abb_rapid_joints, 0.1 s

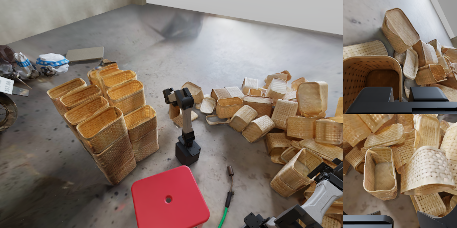R joints 1 72 71 -42 0 -1, 331 -327 417, 73 1 -69, 2 -100 1, 74. L joints 83 105 60 -8 49 -8, 179 688 259, 79 29 -53, 61 -41 68, 3. Camera -490 -203 1273, 37 59 -72, 85 -53 0
T_ROB_R: MoveAbsJ [0.7,71.9,70.8,-42.2,0.2,-0.9], vmax, fine, tool0;
T_ROB_R: g_MoveTo 73.9;
T_ROB_L: MoveAbsJ [82.7,105.3,59.8,-7.8,48.7,-8.0], vmax, fine, tool0;
T_ROB_L: g_MoveTo 2.5;

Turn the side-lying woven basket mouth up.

T_ROB_L: MoveAbsJ [83.8,99.8,53.4,-12.9,38.7,6.5], vmax, fine, tool0;
T_ROB_L: g_MoveTo 0.0;
